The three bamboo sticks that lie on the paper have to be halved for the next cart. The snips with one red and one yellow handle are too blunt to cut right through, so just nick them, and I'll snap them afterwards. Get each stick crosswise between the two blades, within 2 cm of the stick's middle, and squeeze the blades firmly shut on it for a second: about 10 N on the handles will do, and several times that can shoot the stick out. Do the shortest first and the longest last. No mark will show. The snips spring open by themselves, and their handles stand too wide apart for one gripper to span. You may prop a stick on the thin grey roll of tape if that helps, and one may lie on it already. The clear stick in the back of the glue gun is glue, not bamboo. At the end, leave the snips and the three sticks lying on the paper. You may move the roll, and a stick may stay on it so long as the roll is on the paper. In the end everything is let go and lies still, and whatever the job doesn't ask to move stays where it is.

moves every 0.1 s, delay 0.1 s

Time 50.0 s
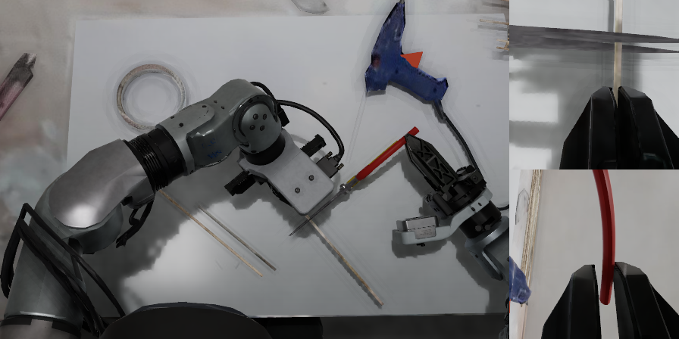C582 R560687287436501577494400496006e578659219 L529702267541577451424499435002e473655263

R498512493494499498495
R498500498499499500495
R498493498503499498495
R496487497506500496494
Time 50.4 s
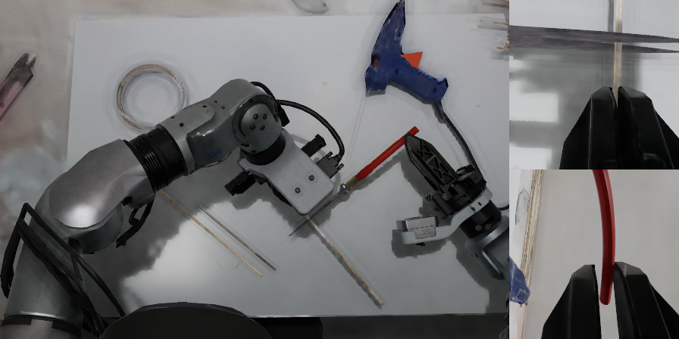C582 R560687287436501577493400496006e578659218 L529702267541577451424499435002e473655263

R494484495510500491495
R492480495513500488495
R492483496511500488495 L496500497
R492486496509499490495 L492500493
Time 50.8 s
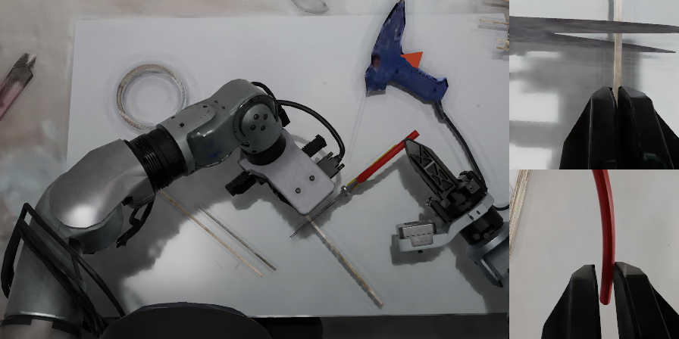C582 R558681285436501577480403485006e579657213 L529702267541577451424500435002e471655263

R495493498505499495494 L480500487499499500499
R498497499503500497495 L471501481
L457501488496497501499e454496496
L450500496496495501499e454495492
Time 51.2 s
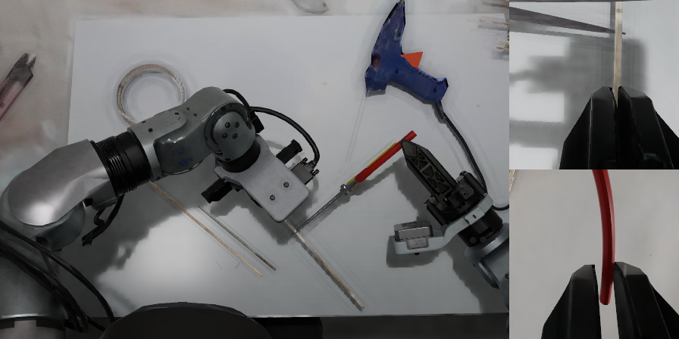C582 R557679285436500577475405480006e580655210 L519701265542577452426499433002e460654262

L442503511496489501499
L440505519497486500499
L445510526499484499499
L449515530501482499499
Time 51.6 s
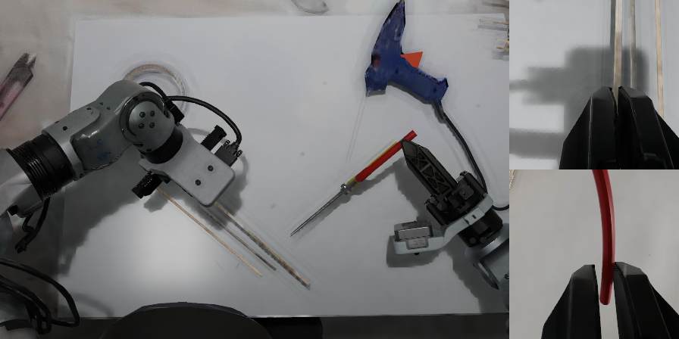C582 R557680284436501577475405480006e580655210 L498704272548577458438496422002e446654259

L464519525502485498499
L476521520503488499499
L489516511502494499499
L493511506502497500499
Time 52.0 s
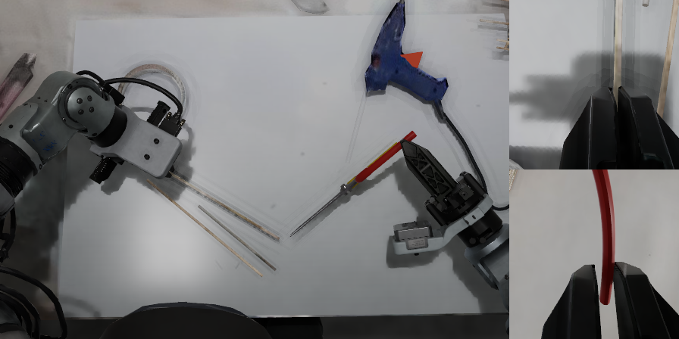C582 R557680284436501577475405480006e580655210 L489710279556576467450499413002e443656256

L495507501
L496505499
L497504499499500501514
L497503499499500502514
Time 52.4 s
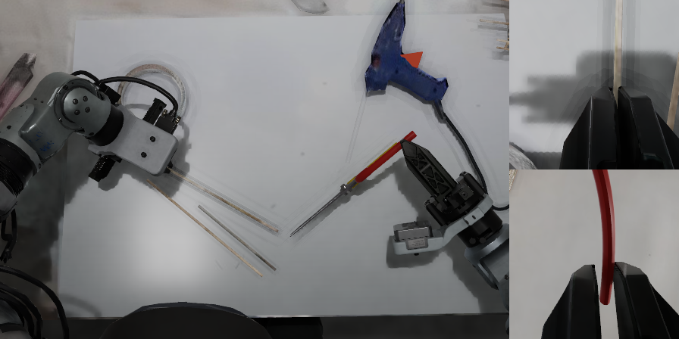C582 R557680284436501577475405480006e580655210 L489710279556576468450500413004e443657256

L496503499499500502510
L496503499
L497503499
L498502499
